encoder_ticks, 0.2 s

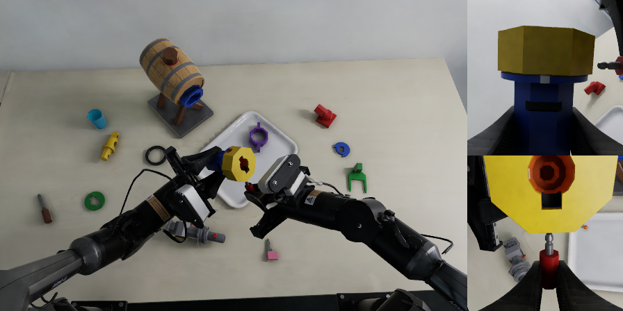R joints 38 69 -41 44 25 -42, 226 -47 234, 42 68 -60, 77 -62 -17, 13. L joints -38 85 -27 13 -53 43, 281 18 262, 65 -76 -1, -47 -39 -79, 41. Camera 2 -4 857, 44 -1 -90, -3 -100 0
2480,2832,1577,2546,2328,1573,13,1614,3019,1745,2195,1446,2534,41

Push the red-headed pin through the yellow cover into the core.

2476,2840,1567,2568,2326,1551,0,1614,3019,1745,2195,1446,2534,28
